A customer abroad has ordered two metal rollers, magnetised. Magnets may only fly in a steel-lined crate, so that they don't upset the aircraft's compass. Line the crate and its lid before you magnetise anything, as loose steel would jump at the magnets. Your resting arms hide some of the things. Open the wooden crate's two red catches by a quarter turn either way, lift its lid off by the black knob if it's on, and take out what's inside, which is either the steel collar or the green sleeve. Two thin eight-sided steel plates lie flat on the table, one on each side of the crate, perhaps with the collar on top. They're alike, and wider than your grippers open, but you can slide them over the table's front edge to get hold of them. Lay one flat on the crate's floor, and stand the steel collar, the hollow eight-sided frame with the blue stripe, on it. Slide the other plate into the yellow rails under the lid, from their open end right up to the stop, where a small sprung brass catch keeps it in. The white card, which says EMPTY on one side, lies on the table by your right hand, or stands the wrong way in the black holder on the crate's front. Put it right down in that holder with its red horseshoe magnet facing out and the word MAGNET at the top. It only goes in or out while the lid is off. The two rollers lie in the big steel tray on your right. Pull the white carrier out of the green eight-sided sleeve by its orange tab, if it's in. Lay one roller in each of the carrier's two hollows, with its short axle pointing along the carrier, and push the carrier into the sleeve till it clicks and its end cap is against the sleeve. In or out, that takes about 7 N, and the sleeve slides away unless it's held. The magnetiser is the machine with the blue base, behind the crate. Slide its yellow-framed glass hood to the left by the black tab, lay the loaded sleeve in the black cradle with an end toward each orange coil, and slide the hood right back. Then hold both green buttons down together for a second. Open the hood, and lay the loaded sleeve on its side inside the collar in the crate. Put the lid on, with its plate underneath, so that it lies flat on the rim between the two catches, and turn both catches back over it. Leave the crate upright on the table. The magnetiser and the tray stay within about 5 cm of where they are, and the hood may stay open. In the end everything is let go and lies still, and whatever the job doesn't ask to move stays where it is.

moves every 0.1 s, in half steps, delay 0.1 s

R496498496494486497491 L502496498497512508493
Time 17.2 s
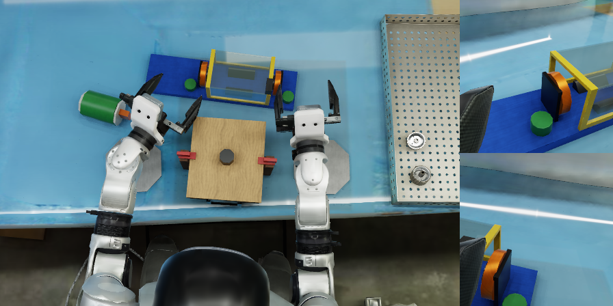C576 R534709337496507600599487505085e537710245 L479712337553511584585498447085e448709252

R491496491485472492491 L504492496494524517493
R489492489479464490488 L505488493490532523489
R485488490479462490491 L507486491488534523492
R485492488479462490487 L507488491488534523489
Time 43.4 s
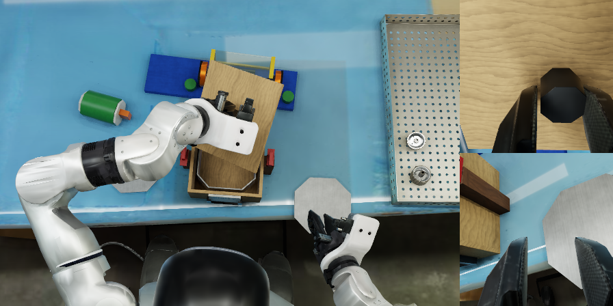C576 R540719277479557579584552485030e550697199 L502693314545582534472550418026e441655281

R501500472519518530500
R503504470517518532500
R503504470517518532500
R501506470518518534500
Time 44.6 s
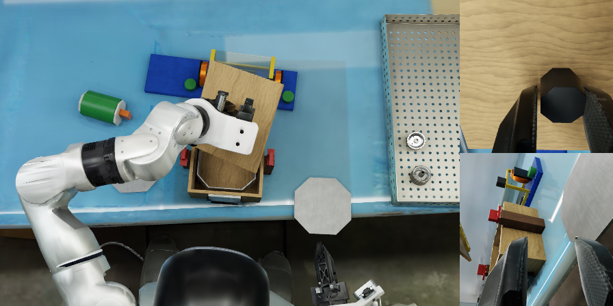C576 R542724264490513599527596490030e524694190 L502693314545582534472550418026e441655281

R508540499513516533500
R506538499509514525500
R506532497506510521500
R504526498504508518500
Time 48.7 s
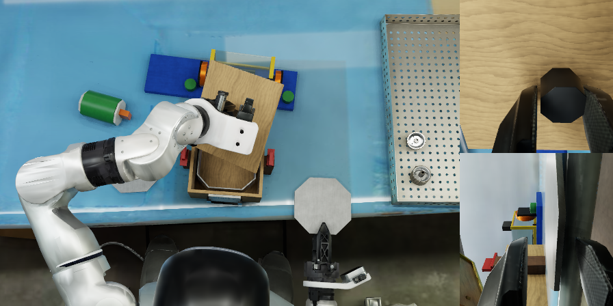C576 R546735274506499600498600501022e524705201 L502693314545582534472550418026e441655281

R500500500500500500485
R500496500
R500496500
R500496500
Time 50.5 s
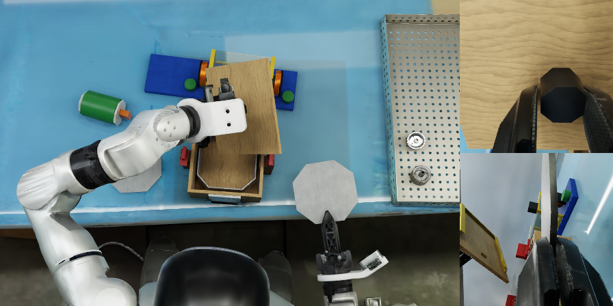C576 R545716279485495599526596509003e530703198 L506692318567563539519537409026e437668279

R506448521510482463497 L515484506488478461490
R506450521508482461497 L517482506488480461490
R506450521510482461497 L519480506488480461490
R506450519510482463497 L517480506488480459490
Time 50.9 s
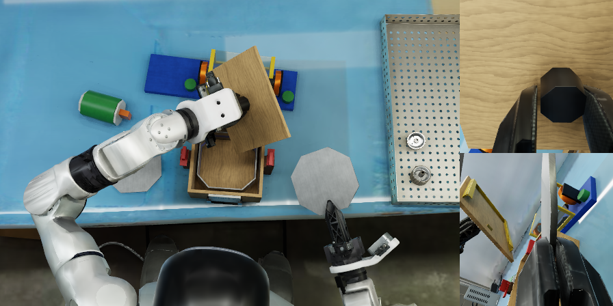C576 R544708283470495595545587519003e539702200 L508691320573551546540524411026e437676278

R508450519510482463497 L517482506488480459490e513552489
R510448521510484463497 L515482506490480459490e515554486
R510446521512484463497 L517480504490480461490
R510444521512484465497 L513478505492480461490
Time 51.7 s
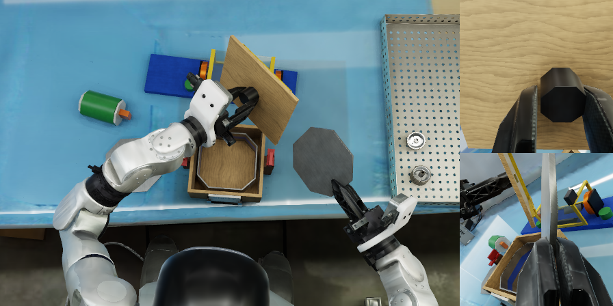C576 R543693289443507582569558544003e560696210 L511689324574526562567486427026e442692272

R519444524515486466497 L514484499495488472490
R519442526515486466497 L509486493501498486490
R521446526515488466497 L509488489502504496490
R521452524513492470497 L513490487502506496490
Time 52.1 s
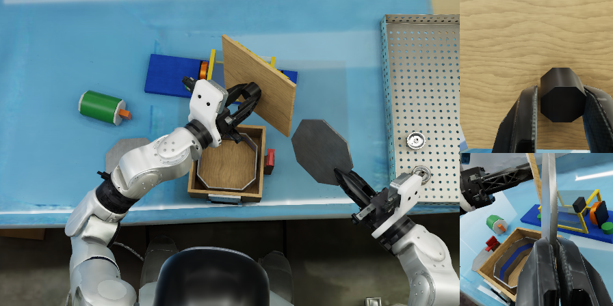C576 R543687292435515574572543555003e568690216 L512688326571520567570477433026e445696270

R520456522514496476497 L513492487502506498490
R518466516510500485497 L513492487502506498490
R518470514511502489497 L511494487502506498490
R518468516511500489497 L509496491
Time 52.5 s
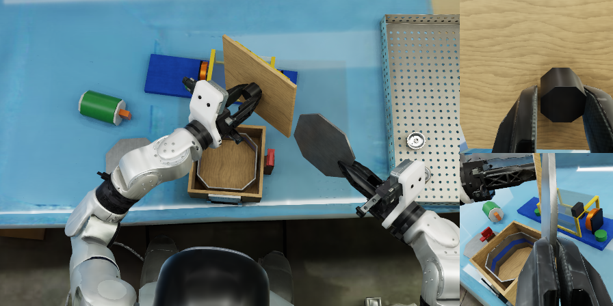C576 R544683294431522569572532561003e572684220 L512687325572519567569477432026e445696270

R518464518513500487497 L506496495
R518464518513500487497
R518464518515500486497
R516462518515500486497
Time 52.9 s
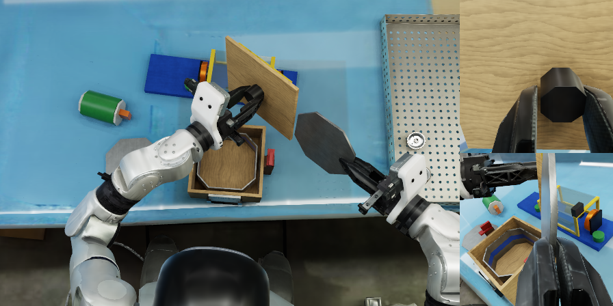C576 R544681295430525566571527565003e573681222 L513687324573519566568477431026e445696270

R518468516513504491497
R516472514512506495497
R515474512512508499497
R515474512512508499497
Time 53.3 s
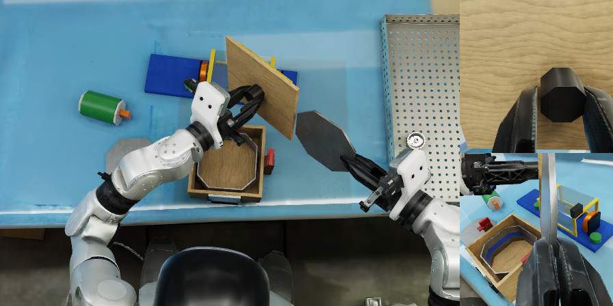C576 R544680295429528565571524567003e574679224 L513687324573518566568477431026e445696270

R515472512512508499497
R515472512512506499497
R513476511512506499497
R509484507508504499497
R504492504
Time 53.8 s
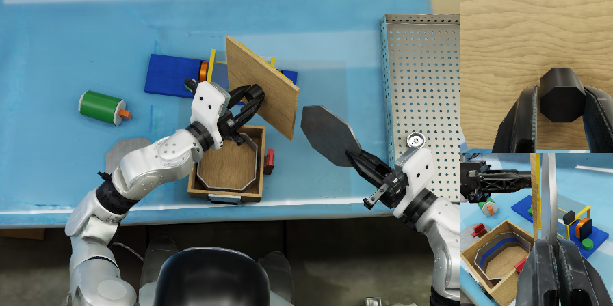C576 R546678297431525568572521566003e574679224 L513687324573518566568477431026e445696270

hold
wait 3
R491506507
R479510514
R470516517
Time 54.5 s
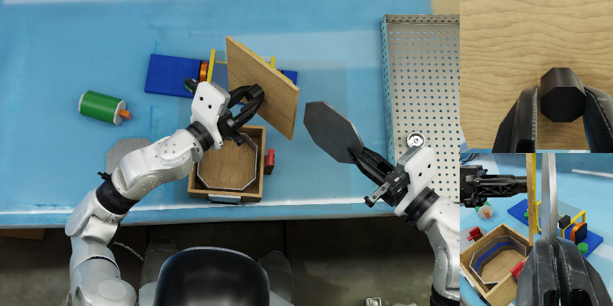C576 R545677299433524570574519565003e574679225 L513687324573518566568477431026e445696270

R465520516
R471518511
R475514507
R478508504
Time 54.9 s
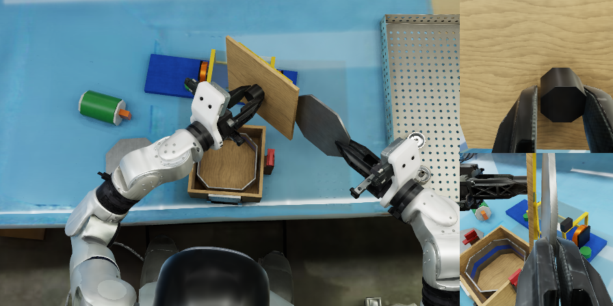C576 R541680301433525570574519565003e574681228 L513687324573518566568477431026e445696270

R479506506
R479506506
R478506504
R480506504
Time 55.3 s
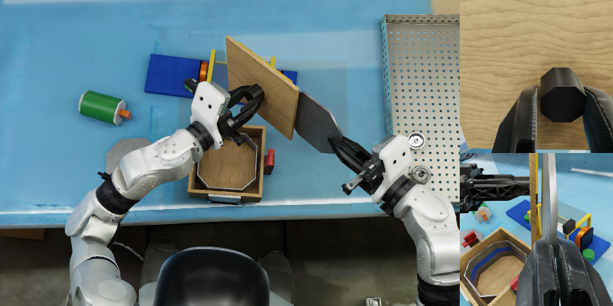C576 R539680302433525570574519565003e574681229 L513687324573518566568477431026e445696270

R481506506
R481506508
R481508508
R481508508
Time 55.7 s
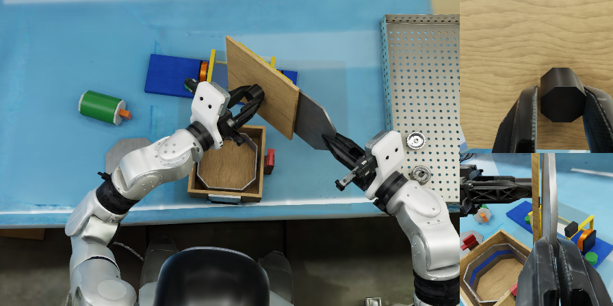C576 R537681304433525569574519565003e574682231 L513687324573518566568477431026e445696270

R483508510
R481508512
R479510514
R478510516
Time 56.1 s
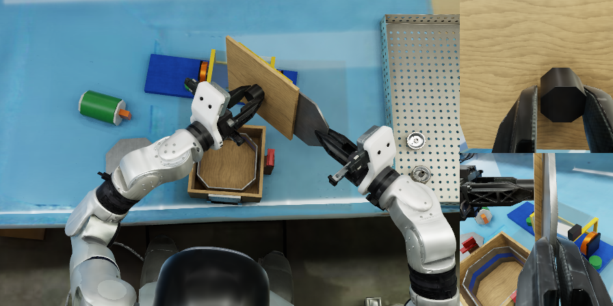C576 R534682306432525569573519565003e573683233 L513687324573518566568477431026e445696270

R478510518
R480512516
R481512514
R483510512
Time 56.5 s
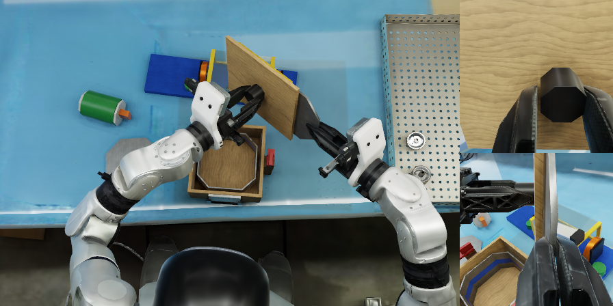C576 R531683309432525569573519565003e572684237 L513687324573518566568477431026e445696270

R485508512
R485508512
R485508512
R487506509
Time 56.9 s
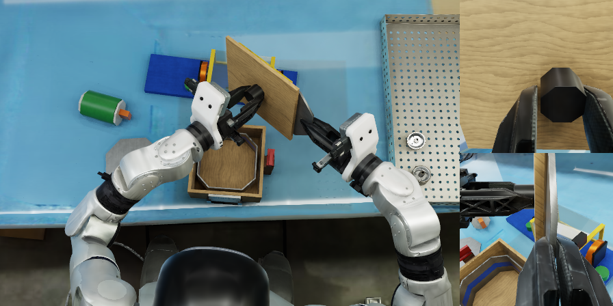C576 R529684311432525569573520565003e572685239 L513687324573519566568477431026e445696270

R490504505
R494504501
R496502500
R496502500
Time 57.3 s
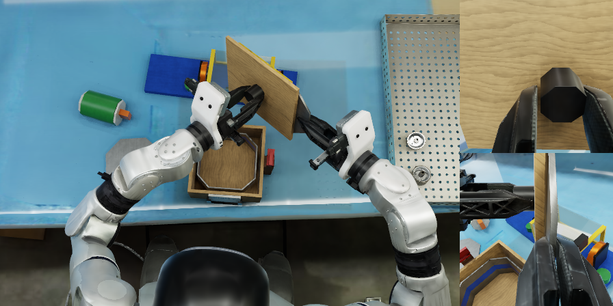C576 R528684312432525569573520565003e571685240 L513687324573519566568477431026e445696270

R496504500
R496502500
hold
hold
R498502498500498500514
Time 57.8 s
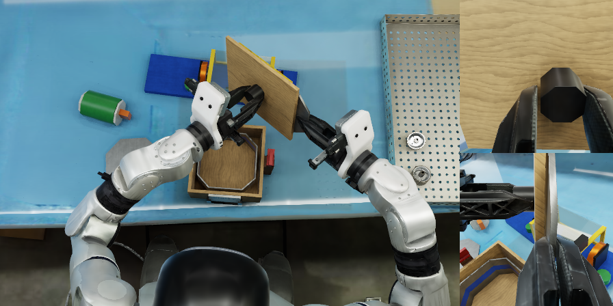C576 R528684312432525569573519565003e571685240 L513687324573519566568477431026e445696270

R498502498500498500513
R500502498500500500509
R500506498 L500496502
R502506498 L498496502
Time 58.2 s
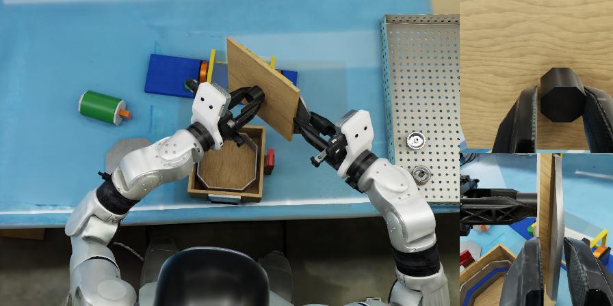C576 R528683312431523569573519566015e571685240 L513688324573520565568477430026e445696270

R502506498 L500496502
R502504498
R502500498
R511496491
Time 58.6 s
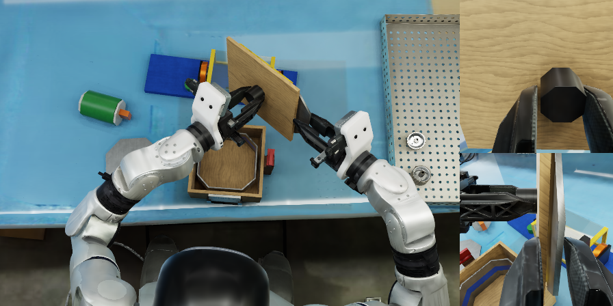C576 R528684312431524569573519566015e571685240 L513687324573519565568477430026e445696270

R520494482
R524490477500498500507
R518486478502496502507
R514486484
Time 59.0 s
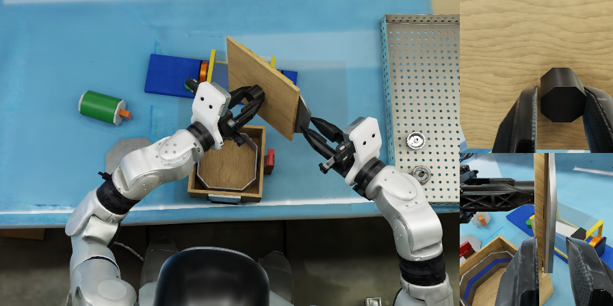C576 R531684309431525568573520566019e572685237 L513687324573519565568477431026e445696270

R507492487500488504500
R499498486499478506500
R501504492499480506500
R501512490497478506500
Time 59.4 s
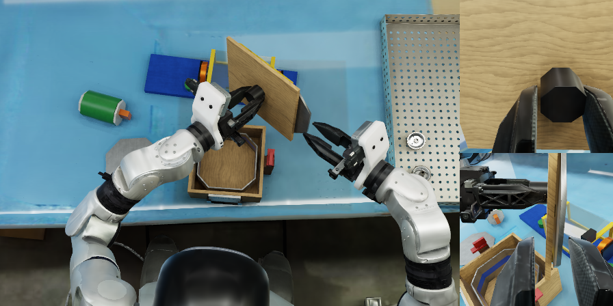C576 R532683306425522562566522572021e573683236 L513687324573519565568477431026e445696270

R499512490499474506500
R499512490498474504500
R502508496498486502500
R502506498498494502500
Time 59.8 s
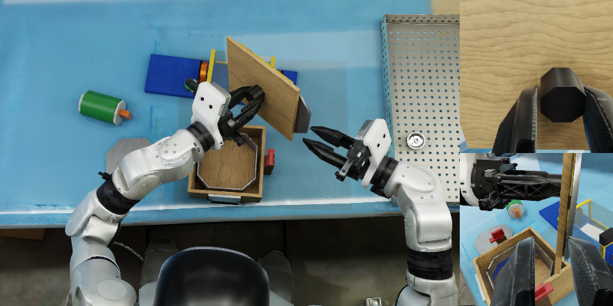C576 R531684304416520550554525580021e573683238 L513687324573519565568477431026e445696270

hold
hold
hold
R491504511
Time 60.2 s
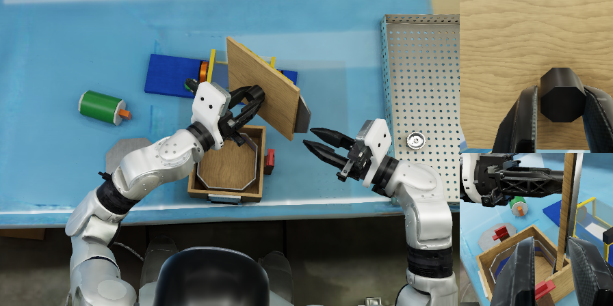C576 R531685304415520549552525581021e572683238 L513687324573519565568477431026e445696270

R482506518
R478510524
R478514524
R478514524
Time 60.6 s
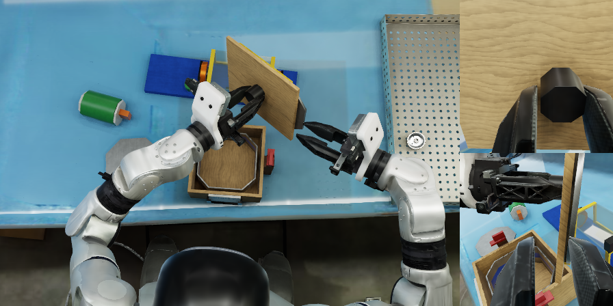C576 R528685307415519549552525582021e571684241 L513687324573519566568476431026e445696270

R478514522
R482512518
R484512516
R489508511
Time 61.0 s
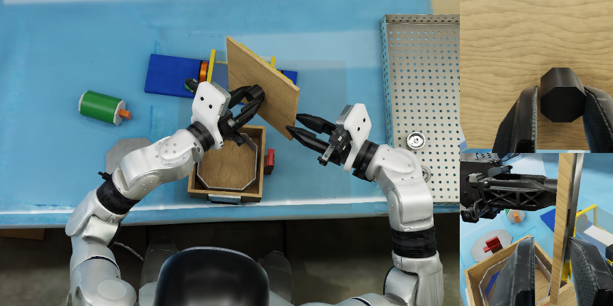C576 R524687311415519549552525582021e569686245 L513687324573519565568476431026e445696270

R489506509
R489506509
R489506509
R489504509
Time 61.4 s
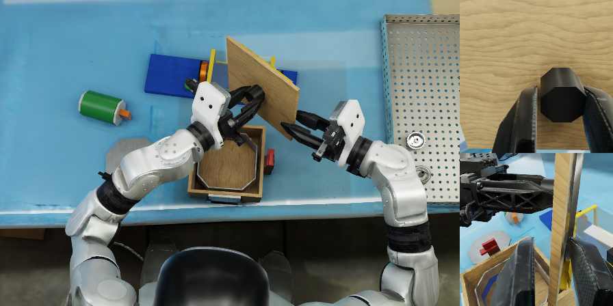C576 R523688313415519549552525581021e568687247 L513687324573519565568476431026e445696270

R489504509
R487504509
R490504505 L504500496
R492502503 L505500493
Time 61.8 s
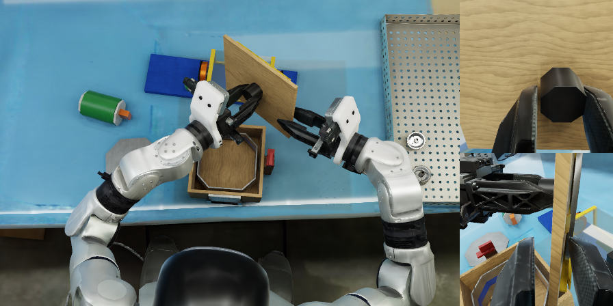C576 R521688314415520549553525581021e568687248 L512687325571519567570478432026e445696270

R494502501 L505498493
R494502501 L505498493
R494500501 L505498493
R494500501 L505498493
R494500501 L505498493
R494500501 L505498493
R513496487 L505498493
R529490471 L505498493
R544480457 L502498498
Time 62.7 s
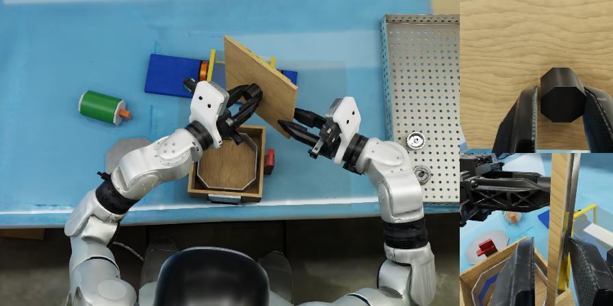C576 R523689313415521549553526581021e568687247 L513687324574519565568477430026e445696270

R545468451 L491504509500494502490
R532472464 L486506516500490504490
R518476478 L489506513498492502490
R505482489 L493504509
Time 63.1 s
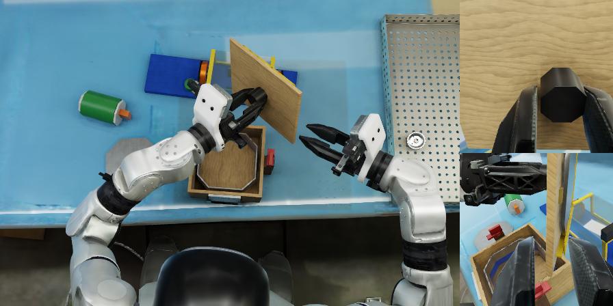C576 R530687306415521549553526580021e572684240 L514687323574518564567476430026e445696270

R501490494 L496502504
R498494498502502500500 L469498491499506510490
R498498500 L442500482496512523490
R498498502500504498500 L441500476494514523490
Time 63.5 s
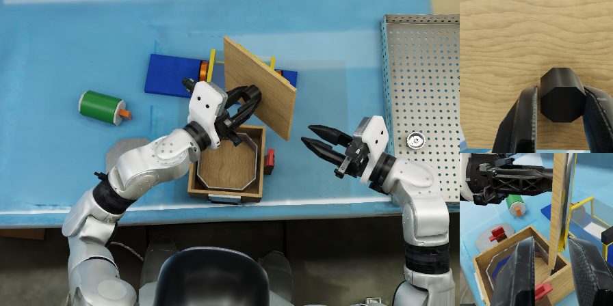C576 R531686306415520550553526581021e572684239 L510687324573522565569479430026e442694270

R495504509498510496500 L448500467490520521490
R491510513497516494500 L440496466490522523490
R491510513498514496500 L439498476492516523490
R488516517497520494506 L441496474492516523490
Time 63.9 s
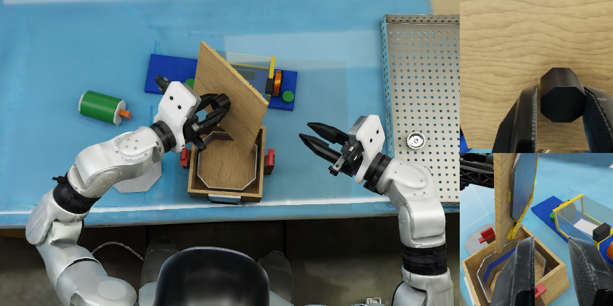C576 R530687308420523555560525577021e572685239 L497688320574537557565487425026e431686268

R487522526495526492506 L437496470490518523490
R484520522495524492500 L435498479492512523490
R484524522495524490505 L435498479492514521490
R483526526495528488505 L429498477490514523490
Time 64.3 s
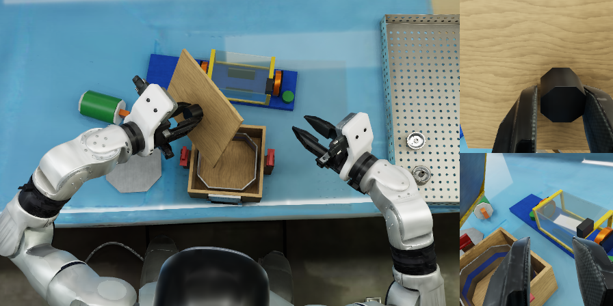C576 R529691312430528566572523566028e570688240 L487687315574549547557492418026e424677265

R482524522495524490500 L428500487493510525490
R482526522495524488505 L428504485493508525490
R484528524495528488500 L424502482493512525490
R484524520495524490500 L426502488492508523490
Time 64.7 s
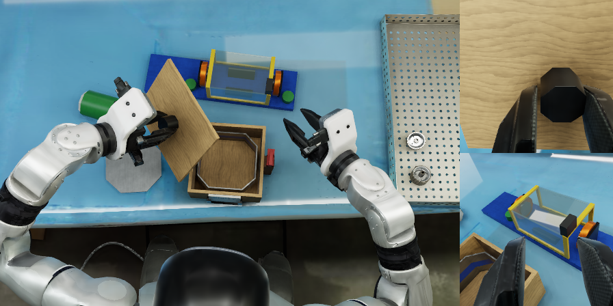C576 R526695317445534576583519552034e567691243 L476687310570561537549497413026e419669261

R484526520495524488500 L426508488492508523490
R482528524495528488500 L422516484491510525490
R482526520495524488500 L422516488493508525490
R484526520495524488500 L425524490495508525490
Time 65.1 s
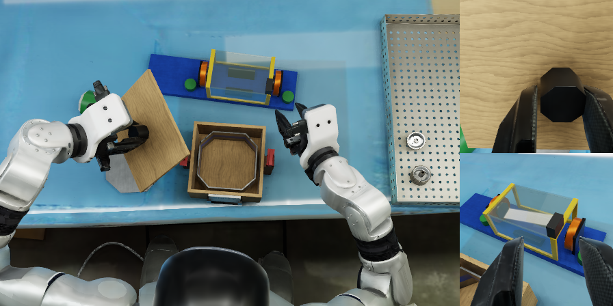C576 R524700322462539584593515534035e560696249 L463688306562574527540500408026e416661254

R484526522495524488500 L423532490495508525490
R484526524495524488500 L419536492493506527490
R490528523495526486500 L423536494495506525490
R488528523495526486500 L419542492495506527490
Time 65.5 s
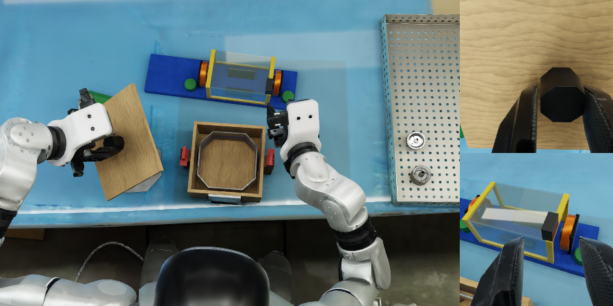C576 R521703326476543587597511521035e554699253 L453693303555581520532502405026e416658251

R486526524495526486500 L415550491495506527490
R489524525497524486500 L417546493495506527490
R491524525497522488500 L415546491495506529490
R491524525499520488500 L412548489495504529490
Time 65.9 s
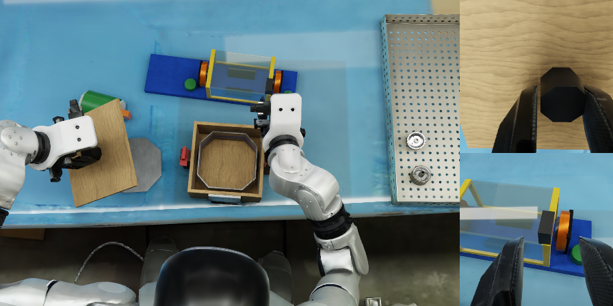C576 R519709331494548588600505504035e546701257 L440703300541590513521504402026e415657249

R490514517499512492500 L435534493496500521490
R492512517501506494500 L435532493496500521490
R492512521 L431538491494502523490
R491516527 L414548487493504527490
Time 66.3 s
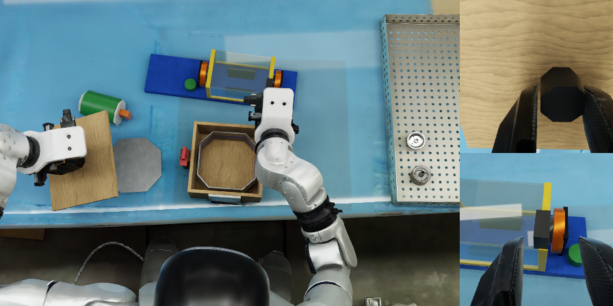C576 R520713334503549587600502496035e543701259 L431710298532594508513504401026e415659249

R490508519 L432534489494498521490
R488508517 L432532489494498523490
R488510519 L426538486495500525490
R489514525 L412548483493502529490
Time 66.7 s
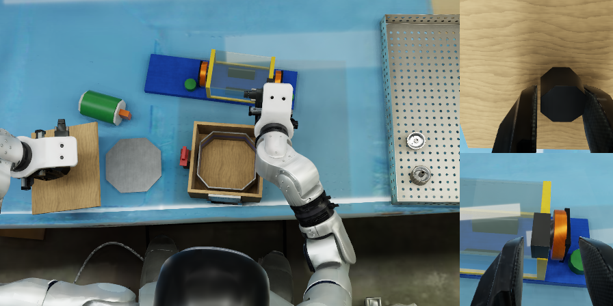C576 R520716337503549587600502496035e542700260 L424716297523597505507503400026e415662249

R488506517 L432530487496498523490
R487498509 L432532485494500523490
R486492505 L424536486495502525490
R486492505 L412544483495502529490
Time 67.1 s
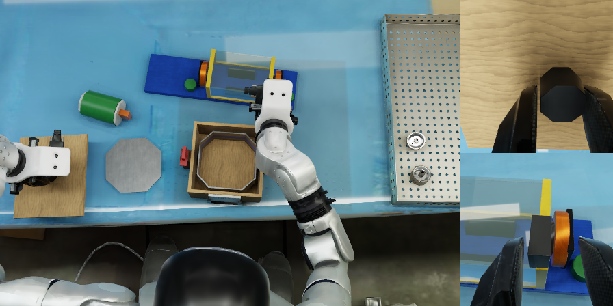C576 R521718339503550587600501495035e541700261 L415722295513599501499501400026e415665250

R484490504504496498483 L430544483496496523490
R482490502504496498483 L450544487497492514490
R454490505504492498491 L467536493499490510490
R431490509504490498500 L469524493499490508490
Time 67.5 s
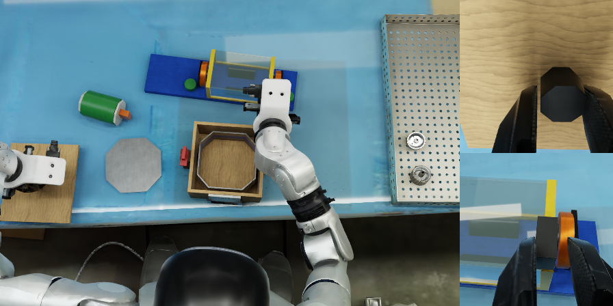C576 R519718340502550587600502496019e540700261 L408731293504600499494499400026e415670252

R411492513504486498500 L471510493499490508490
R403492512504482500500 L473504491499488506490
R432490507504486498500 L477504490497488506490
R432490507504486498500 L477504490497488506490
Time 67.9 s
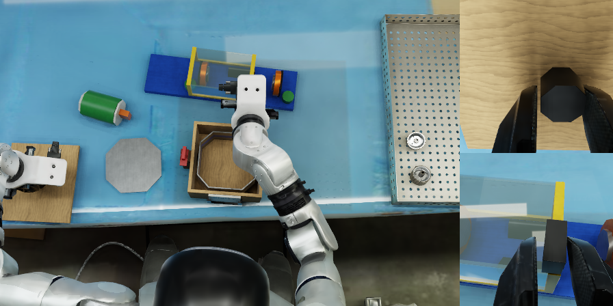C576 R507718342498550587600502501019e533698265 L407733294503600500494500400026e416671252

R418490507504484498500 L477504490497488506490
R430492505504486500500 L477502488499488506490
R430492505504486500500 L479502490498490504490
R418490507504484498500 L487500491498494502490
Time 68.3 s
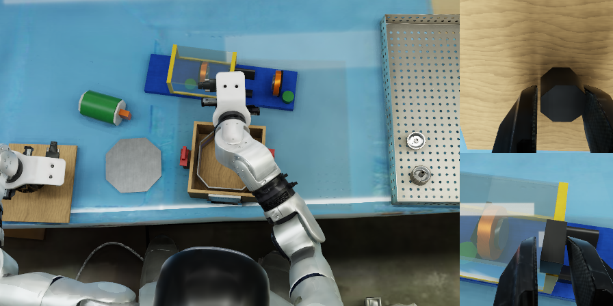C576 R498718343494549587600502506019e527696267 L406733293501600500497500400026e416671252

R430490503504486498500 L491500495
R450492501504488498500 L498500496
R456490501504490498500 L498500496
R454492501504490498500
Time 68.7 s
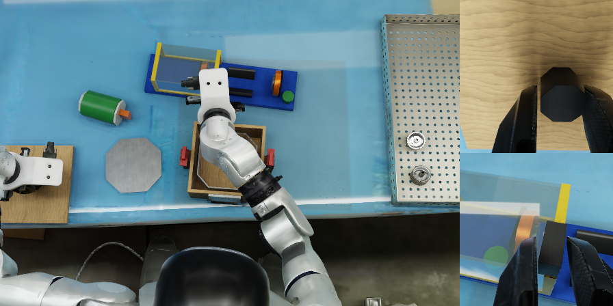C576 R491718344491550586600502509019e523694268 L405733293501600500498500400026e416671252

R452492501504490498500
R462490498504490498500
R472492497504490498500
R477490494504492498500
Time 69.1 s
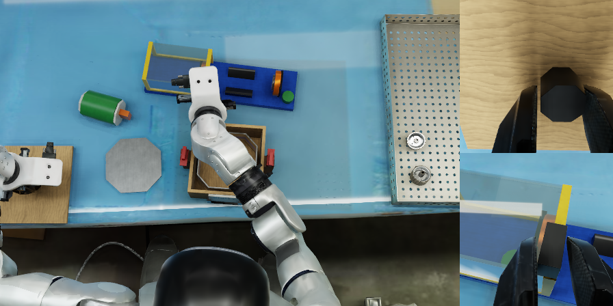C576 R487718345490550586599502511019e520692269 L405733293501600500499500400026e416671252

R477488494504492498500
R481476488504492498500
R482466484504492498500
R482460482506492499500
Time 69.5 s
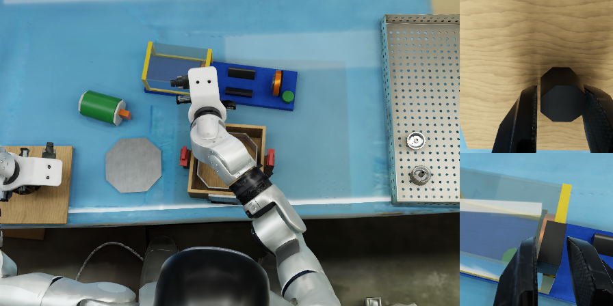C576 R487717344490550586599501512019e520692269 L405733293501600500499500400026e416671252

R486464485504494500500
R487468487504494502500
R487472487504496500500
R489472489504496500500
